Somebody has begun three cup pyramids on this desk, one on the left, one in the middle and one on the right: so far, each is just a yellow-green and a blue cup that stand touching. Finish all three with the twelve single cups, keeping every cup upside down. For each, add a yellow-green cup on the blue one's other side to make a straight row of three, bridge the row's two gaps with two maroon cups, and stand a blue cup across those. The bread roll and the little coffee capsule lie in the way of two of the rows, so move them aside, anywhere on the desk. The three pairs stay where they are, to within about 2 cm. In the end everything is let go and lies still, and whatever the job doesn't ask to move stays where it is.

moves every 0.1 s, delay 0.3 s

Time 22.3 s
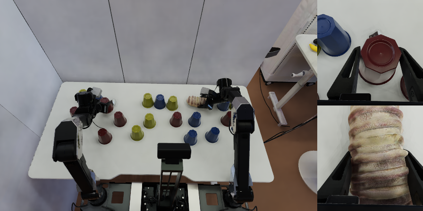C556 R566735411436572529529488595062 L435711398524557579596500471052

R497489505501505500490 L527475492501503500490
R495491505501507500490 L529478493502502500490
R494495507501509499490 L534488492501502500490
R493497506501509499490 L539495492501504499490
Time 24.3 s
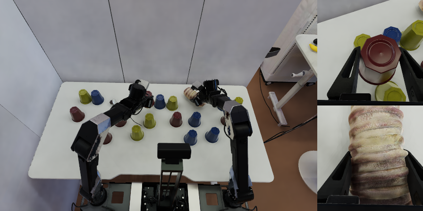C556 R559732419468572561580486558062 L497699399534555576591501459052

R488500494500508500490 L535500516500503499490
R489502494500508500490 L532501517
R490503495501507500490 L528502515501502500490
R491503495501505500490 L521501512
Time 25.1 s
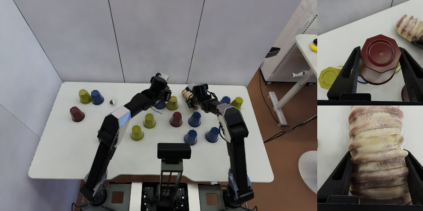C556 R554735416481572567590486540062 L517702409538555575589500455052

R498507499 L504510500
R499506499500501500490 L503509500
R498505499 L503508500
R498504499 L503506500
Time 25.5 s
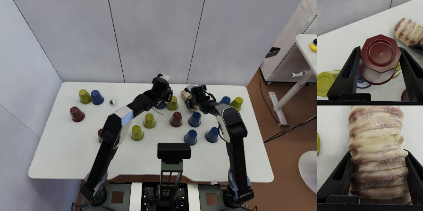C556 R554736416482572567591486539062 L518705410538554575589500455052

R498502499 L501502499
R499500499 L499499499500501500490
hold
hold
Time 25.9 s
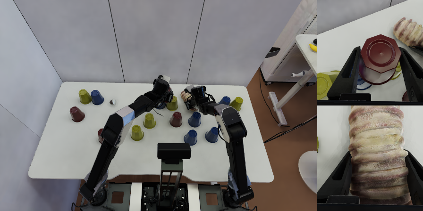C556 R554737416483571568591485538062 L519706410538554575589500455052

hold
hold
R500501499500500500536 L500501499499501500521
R500501499500500500536 L500501499499500500521
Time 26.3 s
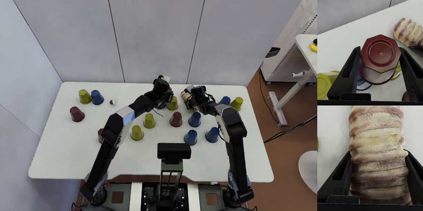C556 R554737416483571568591485538062 L519706410538554575589500455052

R499500500500500500527 L500500500500500500514
R499501500500500500508 L500498501
L500498501
hold
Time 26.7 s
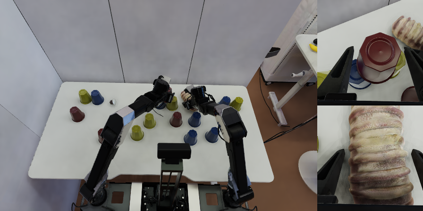C556 R554737415483571568591485538096 L519707410539555574589500454072

hold
R500486500 L498481501
R500472500 L496465501500499500500
R496463493 L487467502499499500500
R491457488502499502500 L478476503499499500500
R489463485 L474490503497498501500
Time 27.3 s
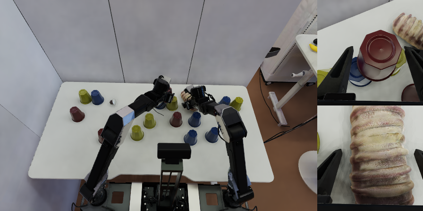C556 R554733414483573566591486539096 L518702409538557573589500453072

R486469482501498501500 L469495503496498501500
R484474477500498501500 L466496502496499502500
R481480474499497501500 L460499503496498502500
R479482473500497501500 L460502502496497502500
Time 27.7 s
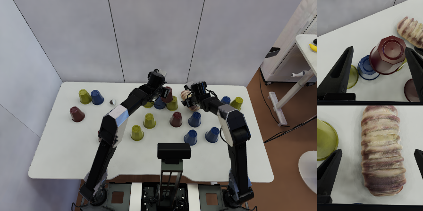C556 R551723409482573566591487539096 L511698409537560571589499454072

R478487473499497501500 L461510501495497503500
R476488473499497501500 L463514500495498503500
R474490475499497501500 L464516501495498502500
R473493475499497501500 L464516501495498502500
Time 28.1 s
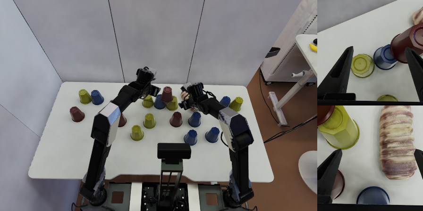C556 R544718400480575563590489542096 L496699410533566568590500456072

R471496477498497501500 L464515502495498502500
R470497478498496501500 L464515501495498502500
R468498480499496501500 L463515501495498502500
R468499482499497501500 L464515501495498502500
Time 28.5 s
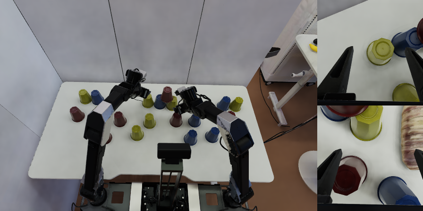C556 R535716391478576561589491544096 L483706410530572563590500457072

R467501483498497501500 L464516501495497502500
R466501485498496501500 L464517501495497502500
R465502487498496501500 L464516501495498503500
R465503489498497500500 L464516501495498503500
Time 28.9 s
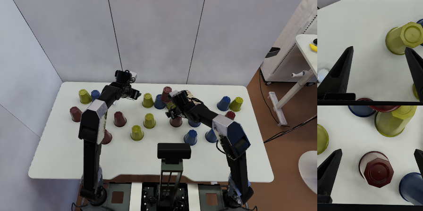C556 R523716384474577558588494547096 L468713411527577558591500459072

R464504491498497500500 L464517501495498502500
R463505492497497500500 L464520501494498502500
R465506494497497500500 L466519501494498502500
R469507497498497500500 L471516501495498502500
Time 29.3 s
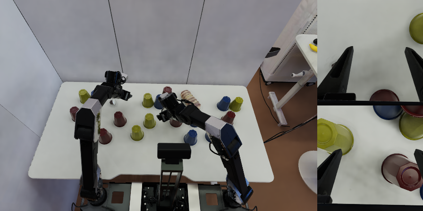C556 R512715380471578556587496550096 L457717411524580555591501459072

R476508498 L477511501497498501500
R481509499 L482508502498498501500
R485509499 L485507501
R487508499499499500500 L488507501498500500500
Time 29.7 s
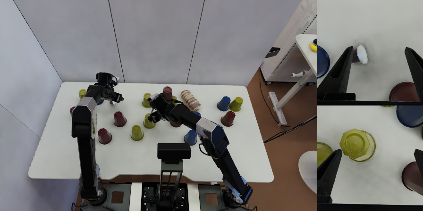C556 R501715378469579553585498552097 L446725410521585549592500461072

R490507499 L490506501
R491505500 L491506501
R492505500 L492504501499499501500
R492504500 L492504501
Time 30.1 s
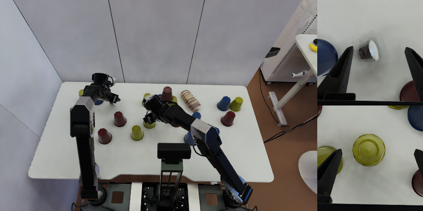C556 R496718378469580552585499553097 L441727410520586547592500461072

R494504499499500499500 L493505501
R496502501499500500500 L495502502
R498501503 L498499502
R500501502 L499499502
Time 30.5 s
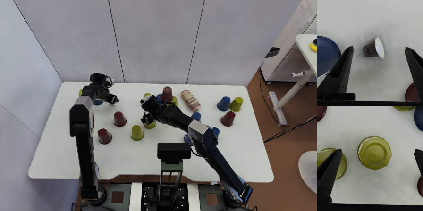C556 R494718377469580551585499553097 L439729410519587546592500461072

L499499502
hold
hold
hold
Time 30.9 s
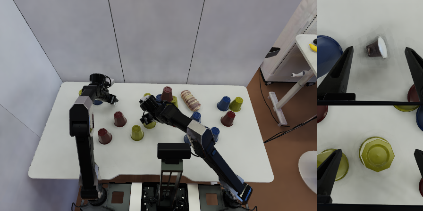C556 R493719378469580551585499553097 L439729411519587546592500462072

hold
hold
hold
R500507501500499500475 L499509500500498500494
R499513501500499500475 L499516501500497500494
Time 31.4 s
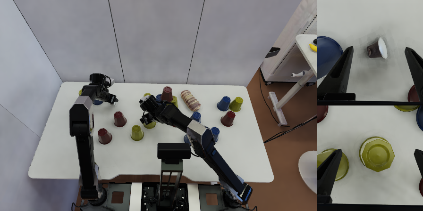C556 R493719378469580551585499553097 L439729411519587546592500462072

R501513499500500500486 L500517499499497500500
R501509499 L501515499499498500500
R501504500 L501513500499498500500
R500503501 L501512499
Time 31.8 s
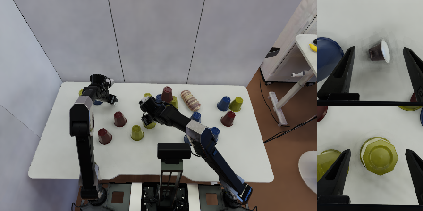C556 R492723378468580550584500554072 L438732412518586547593500464066

R500504500 L501511499499498501500
R501505500 L501510499
R501504500 L502510499
L501508499499499500500
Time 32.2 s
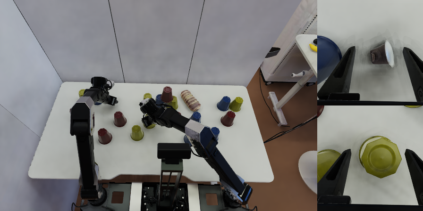C556 R492725378468580551584500554072 L437736412516587547594501467066

R500501500 L501503499
R501501500 L501499499500500499500
L501498499
hold
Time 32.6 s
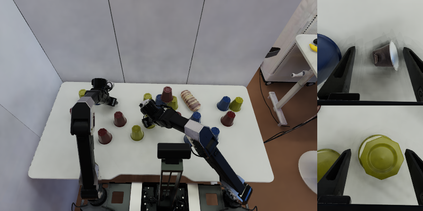C556 R493727378468580551584500554072 L437738412515587547595501468066

R500498501
L502500499
hold
hold
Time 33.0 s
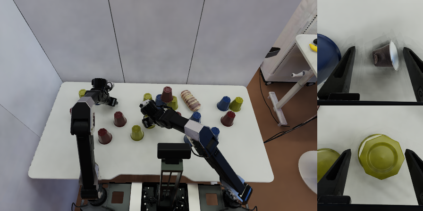C556 R493727378468580551584500554072 L437739412516587547595500468066

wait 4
R500500500500500500468 L500500500500500500460
R500500500500500500468 L500500500500500500460
R500500500500500500480 L500500500500500500460
R500500500500500500486 L500500500500500500476
R500500500500500500486 L500500500500500500477
R500500500500500500486 L500500500500500500477
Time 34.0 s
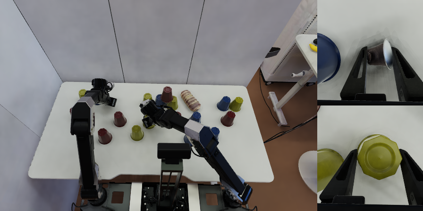C556 R493727378468580551584500554055 L437739412516587547595500468033

L500500500500500500477
hold
hold
R503485501
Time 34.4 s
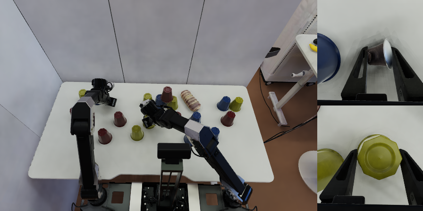C556 R493727377469581550584500554055 L437739412516587547595500468033

R506471502
R503473503
R511477506501498501490 L500498500
R522481507500496499490 L500495500
R530475511 L500493500
R521477509501500501490 L500495500
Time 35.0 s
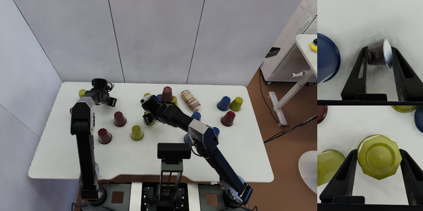C556 R495718378467580550583500555055 L437739412516587547595500468033

R521477509501499502490 L500493502
R525477509500497501490 L501491502
R529476510500498500490 L501490502
R533478514501499501490 L502488502
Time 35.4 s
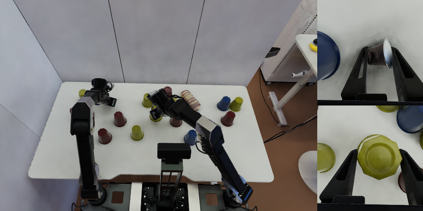C556 R503711381466580549582500558055 L437738411516588546595500468033

R534485513501498501490 L504487501
R538493513500498501490 L507488502
R539494513501498501490 L509491502
R541494513501498501490 L510494501
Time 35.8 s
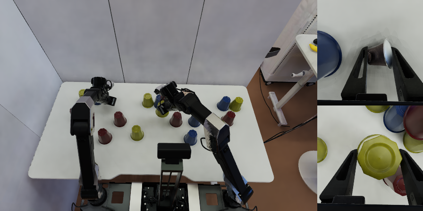C556 R515705385463581546578500563055 L438734411516587546595499469033

R541494513501498501490 L510496501
R541495514501498500490 L510497501501501501490
R540497514500499500490 L510498501
R540498513500499500490 L511498501
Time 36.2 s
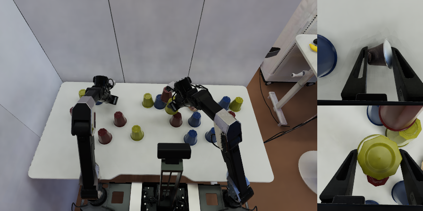C556 R528705390460580544574500568055 L441733411516587546595499468033

R540499513500498500490 L511499501501501500490
R540500513500498500490 L510499501
R540500514500499500490 L510499501
R540501514500499500490 L510499501
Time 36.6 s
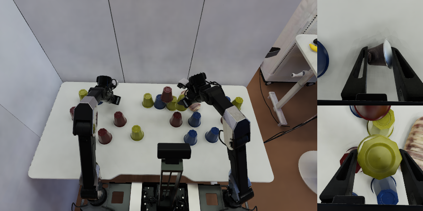C556 R539704393458580542570500571055 L445733411516587546595500467033

R539503514500499500490 L511500501500502501490
R539508514499499500490 L510500501
R538511513499498500490 L510500501
R538514514499498500490 L510501501
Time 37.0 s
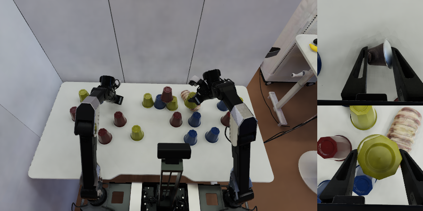C556 R553704398456580541567499574055 L448733411517587547594500467033

R538515513498499500490 L511502501
R538516513498499500490 L510502501
R538516513499498500490 L510502501
R536519513499498500490 L509504501501501500490
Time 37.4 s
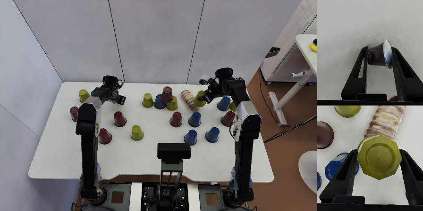C556 R567707402453580538562499578055 L452733411517587546594500466033

R535523513498499501490 L508506501
R527528510 L506508500
R520530507498500500490 L504508500
R512526502 L503508500
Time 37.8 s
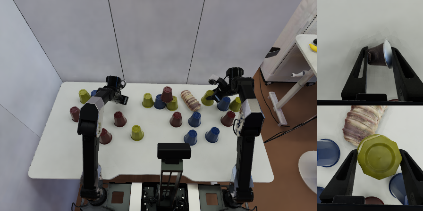C556 R579713407451579537559499581055 L455734412518586548594500465033

R506520501 L502507500
R503515500 L502507499
R501511499 L502506499
R501508499 L501506500
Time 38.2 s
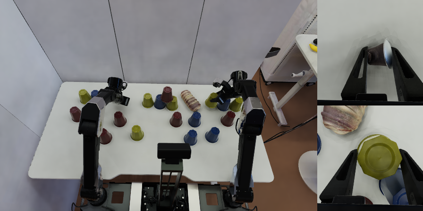C556 R583723408452580535559500581055 L456736412518586547594500465033

R500507500501499501490 L501505500
R500506500 L501505500
R501506499 L501505500
R500505499 L500502500
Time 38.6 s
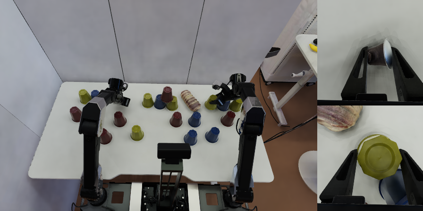C556 R584726408451580535559500581055 L456737412518586547594500465033

R499503499499500500490 L500500500
R499502499
R499502499
R499502499
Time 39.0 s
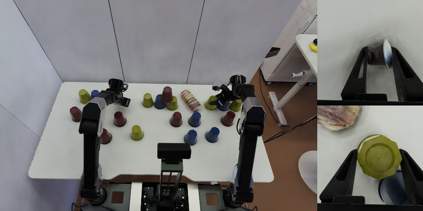C556 R584727408451580535558500581055 L457738412518586547594500465033

R499502499
R499502499
R499502499
R499502499
R499502499
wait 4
R500501499500500500518 L500499500500500500540
R500501500500500500518 L500500500500500500540
R500501500500500500513 L500500500500500500532
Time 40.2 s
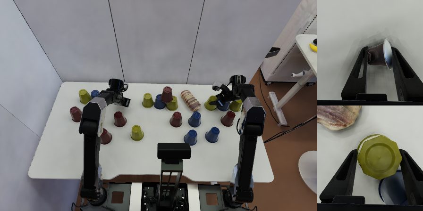C556 R584727408451580535558500581057 L457738412517587547594500465036

L500500500500500500512
hold
hold
hold
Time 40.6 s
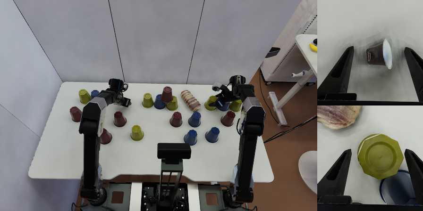C556 R584728408451580535558501581071 L457738412517587547594500465071

hold
R501484499 L500485499
R502470498500501500500 L500471498
R508468492501506499500 L499465489505500498500
R515476485502510499500 L497464481510500496500
R513485483500508500500 L497477480507500497500
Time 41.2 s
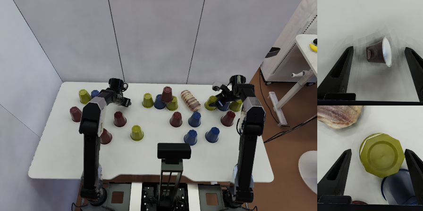C556 R584724407451580533558502581071 L456735411517588545594500465071

R516486480501509500500 L496486477506500497500
R519490478502511500500 L496490473508500497500
R522494470501513499500 L495490466508500496500
R523491470502514499500 L496483467510500496500
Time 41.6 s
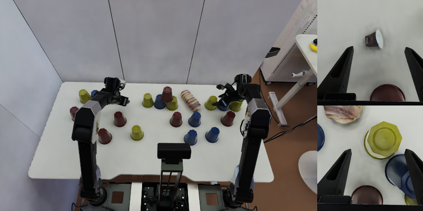C556 R588718403455580540567501574071 L456724406520580556594501465071

R522490471502513499500 L495486468509500496500
R520492475502511499500 L495491471508500496500
R515494481502509500500 L496494477506500497500
R513496485502508500500 L496497481504499498500
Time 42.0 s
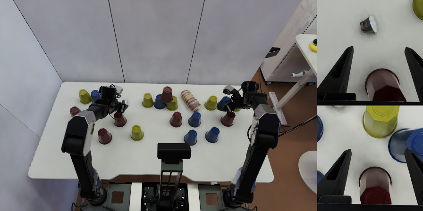C556 R596719392463581546579501561071 L455719394524572565593501464071

R512498488501507499500 L497499485504499497500
R510498490501506499500 L497500487504500497500
R508498492501504500500 L497501488503500498500
R507499493501504500500 L496500490502499499500
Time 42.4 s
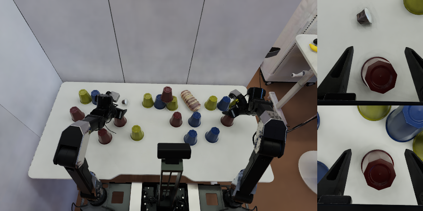C556 R601719386468580550585501553071 L455717387527566570593500464071

R507499494500504500500 L497500491502499499500
R507500493500504499500 L497499492503499498500
R505499495 L498500493
R501499497500501500500 L498501496500500500500
